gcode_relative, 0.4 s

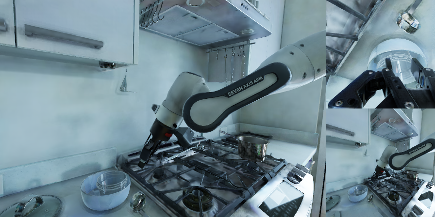R 489 577 155, 28 37 -89, -80 60 1, 34. Camera -55 714 401, 93 -35 -10, -35 -94 3

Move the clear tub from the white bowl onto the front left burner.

G91 G1 X-0.9 Y43.8 Z-8.7 A0.0 B-0.1 C-0.4 S34.0
